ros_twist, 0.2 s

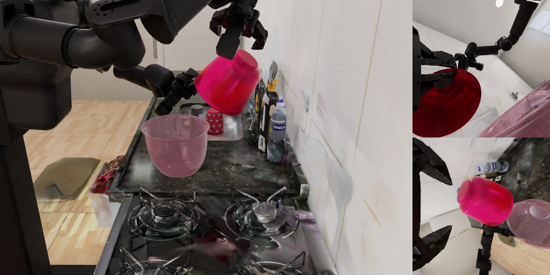R 533 33 539, -3 82 -57, -93 19 32, 95. L 423 100 426, 35 -81 48, 74 -8 -67, 5. Camera 457 -1094 747, -1 91 -41, 100 1 0

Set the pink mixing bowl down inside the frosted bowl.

right_twist: {linear: {x: 0.005, y: -0.013, z: 0.005}, angular: {x: -0.01, y: -0.01, z: -0.01}}
right_gripper: {position: 0.095}
left_twist: {linear: {x: 0.010, y: -0.022, z: 0.027}, angular: {x: -0.01, y: 0.39, z: 0.04}}
left_gripper: {position: 0.000}
